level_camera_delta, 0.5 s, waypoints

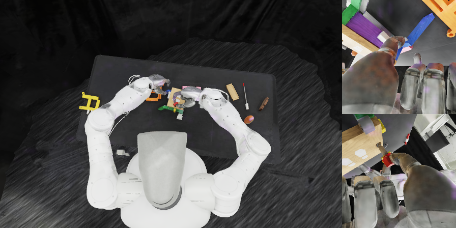R 18 1133 412, -65 71 -27, 43 5 -90, 8, tips -39 -87 193, -39 -101 194, -24 -78 98, -3 -82 92, 18 -87 80. L -39 1206 534, 34 94 -4, 25 -5 97, 36, tips -46 71 198, -46 117 198, -25 75 101, -5 78 96, 15 80 86. Camera 1288, -1 96 30, 100 1 0

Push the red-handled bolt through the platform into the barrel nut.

R500506500500501500492t500500500r500500500 L499500499500500500499t500500500i500500500l500500500
